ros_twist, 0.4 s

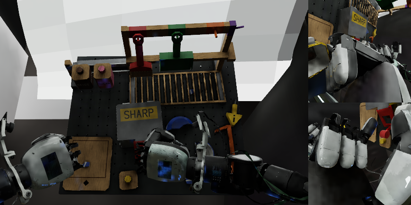R 379 -17 115, 18 25 -95, 6 -97 -24, 27, tips 51 105 74, 54 53 78, 28 80 14, 41 79 -2, 54 79 -14. L 340 235 151, 0 1 -100, 42 -91 -1, 46, tips 38 -110 75, 38 -37 78, 23 -73 15, 37 -72 0, 53 -72 -12. Camera 147 -12 851, 43 0 -90, -4 -100 -2

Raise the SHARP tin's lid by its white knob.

right_twist: {linear: {x: 0.016, y: -0.015, z: -0.003}, angular: {x: 0.02, y: -0.11, z: -0.07}}
right_gripper: {position: 0.033}
right_thumb: {thumb_x: 0.000, thumb_y: 0.000, thumb_z: 0.000}
right_index: {index_x: 0.000, index_y: 0.000, index_z: 0.000}
right_middle: {middle_x: 0.000, middle_y: 0.000, middle_z: 0.000}
right_ring: {ring_x: 0.000, ring_y: 0.000, ring_z: 0.000}
right_little: {little_x: 0.000, little_y: 0.000, little_z: 0.000}
left_twist: {linear: {x: 0.000, y: 0.000, z: 0.000}, angular: {x: 0.00, y: 0.00, z: 0.00}}
left_gripper: {position: 0.000}
left_thumb: {thumb_x: 0.000, thumb_y: 0.000, thumb_z: 0.000}
left_index: {index_x: 0.000, index_y: 0.000, index_z: 0.000}
left_middle: {middle_x: 0.000, middle_y: 0.000, middle_z: 0.000}
left_ring: {ring_x: 0.000, ring_y: 0.000, ring_z: 0.000}
left_little: {little_x: 0.000, little_y: 0.000, little_z: 0.000}
